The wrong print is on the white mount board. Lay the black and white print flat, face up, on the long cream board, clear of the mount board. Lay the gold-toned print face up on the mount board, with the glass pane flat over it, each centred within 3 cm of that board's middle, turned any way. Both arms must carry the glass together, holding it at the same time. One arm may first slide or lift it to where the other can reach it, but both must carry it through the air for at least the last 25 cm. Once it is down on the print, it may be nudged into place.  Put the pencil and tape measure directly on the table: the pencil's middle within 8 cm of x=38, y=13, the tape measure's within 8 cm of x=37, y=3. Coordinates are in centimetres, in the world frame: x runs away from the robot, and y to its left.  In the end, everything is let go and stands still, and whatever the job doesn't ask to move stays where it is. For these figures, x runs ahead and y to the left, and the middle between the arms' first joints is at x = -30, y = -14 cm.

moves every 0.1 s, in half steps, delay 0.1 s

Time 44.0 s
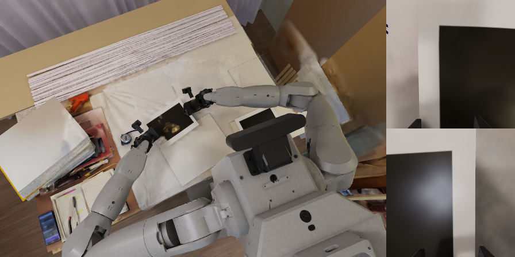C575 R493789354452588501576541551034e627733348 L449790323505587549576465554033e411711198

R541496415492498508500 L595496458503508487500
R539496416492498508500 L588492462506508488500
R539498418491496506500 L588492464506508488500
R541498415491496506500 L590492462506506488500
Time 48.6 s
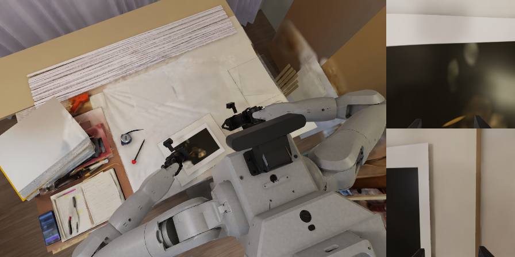C575 R546790335443582499574551544034e679712328 L491791302519585549577456546033e418718190

R540504542504504501500 L535492547503502495500
R539500545503502505500 L539498547
R549500553501504506500 L553496562503502493500
R543504544e522482481 L542488550505502493500
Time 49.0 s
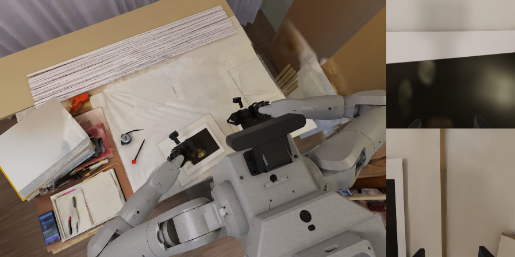C575 R553791343441581500573553543034e684707326 L498791311522585549577454545033e425731195

R540502542502504502500e520486481 L535492546503502495500
R539504538501502504500 L538500549502502498500e524544552
R552512540499502504500 L552498560501504496500e531552565
R543510536 L536488549503502495500
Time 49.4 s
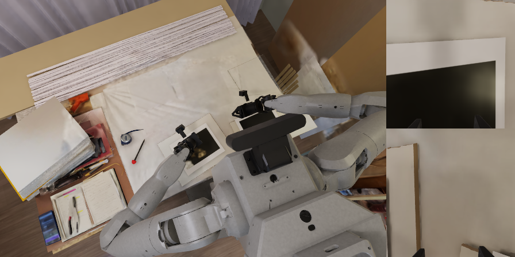C575 R560790352438579503572555542034e689703322 L507791319526584548576452544033e431741203

R541506538502504502506 L528486551503502497500
R540500542503504503506 L538494551501502496500
R547500553503504503500 L552500558501504496500e530538569
R539502538 L541490546503504495500e511518557
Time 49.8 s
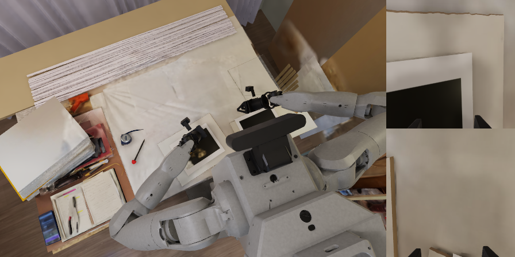C575 R568791360436577505572557540039e691699320 L514791328528583548575450543033e437749212

R539502538502504502500 L531488548503502497500
R538500541501502506500 L529490557503500497500
R549500553501502506500 L549496563501502496500
R537504539 L542492542503504495500e509508557
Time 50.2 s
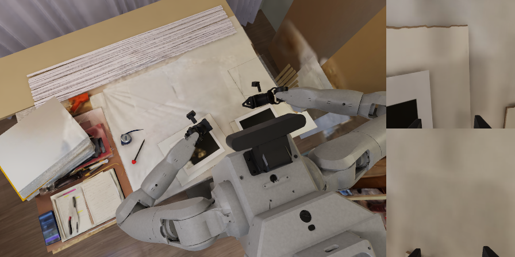C575 R576792367434575506571559539039e694696319 L522790337531582549574447541033e441753223

R538500541502504502505 L537490545503502495500e501500561
R538500543501504506505 L528494553502502498500
R547500553503504505500 L536492570
R535502539 L537488545503502495500
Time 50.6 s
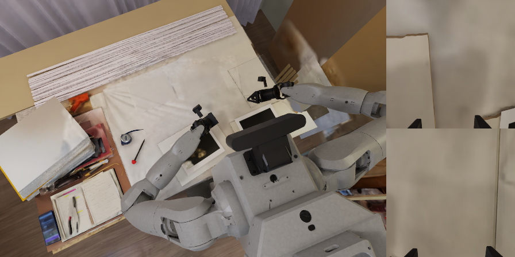C575 R584792376432573508570561537043e695693318 L529790346534581548573445540033e444755234

R535500539502502502500 L542492540503504495500e507498558
R536498543501502506500 L539498547501504496500e505492569
R551502556503504503500 L543496566
R535502537 L528482559
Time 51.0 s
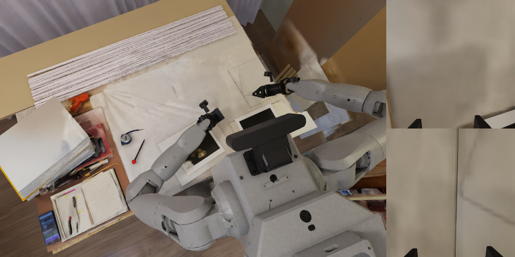C575 R593792385431571511570562536043e695692317 L538791355538580546572443539033e448757245

R530500534501502504500 L539486547503502495504e513494559
R536498541501502506500 L545494545501504494500e512490563
R552502558503504503500 L545498562501504496500
R533500540e499510496 L527482556505500497500
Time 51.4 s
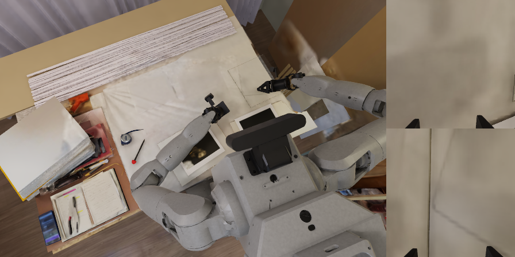C575 R601792393429569513568564535043e695692317 L546790363541579546571441538035e453757256

R531500536503502503506e497512497 L539486545503502497500
R535504535499502506506 L545494547501504496500e520486561
R555524535497504503500 L552500558501504496500e526484572
R536518525 L531484548
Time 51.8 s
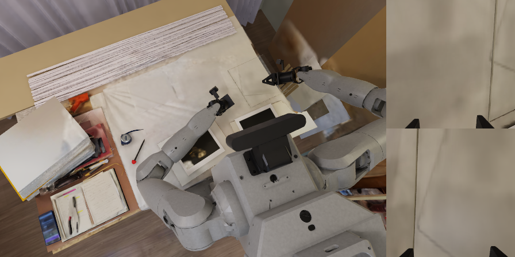C575 R607790402427566516567565535048e695693317 L554790370543578545570439537035e457756265

R529508528500502502500 L528480551505500497500
R533504536501502504500 L542490550501502496500
R546506551501504506500 L550500560499502496500e544490558
R532504534 L542492540501504496500e526488545
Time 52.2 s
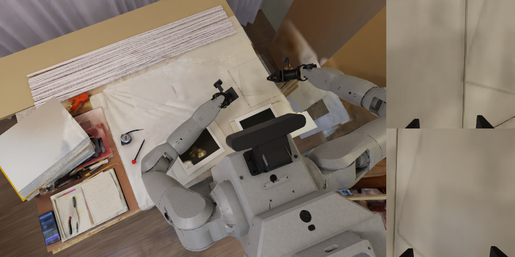C575 R616792409425564517566568533048e694695319 L561790381545576546569437536035e464755275

R530504534500502502505 L538486543503504495500
R531502540501500504505 L540490551503502495500
R541504554503502503500 L544500558501502496500
R529502537 L539490538
